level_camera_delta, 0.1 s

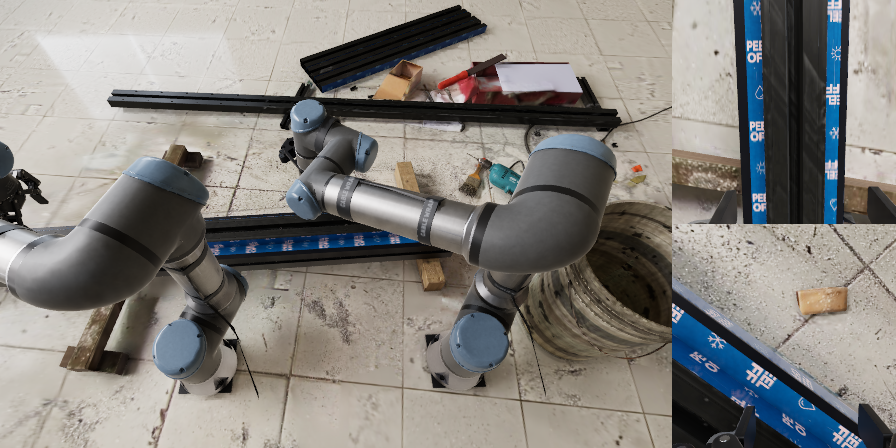R -67 825 579, 0 100 0, 74 0 67, 72. L -737 728 467, 0 100 -1, -8 1 100, 88. Camera 1021, -1 85 52, 100 2 0

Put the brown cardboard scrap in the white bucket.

R490529539500558500491 L501493500500500500500
